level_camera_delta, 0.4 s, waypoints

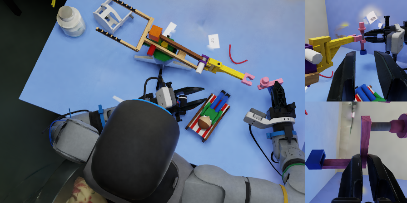R 321 869 235, -3 10 99, -7 -99 10, 8. L 122 845 206, 96 -17 23, 24 0 -97, 22. Camera 1008, 0 98 22, 100 0 0

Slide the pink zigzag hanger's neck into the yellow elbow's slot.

R483499508511492511492 L500499500500500500499
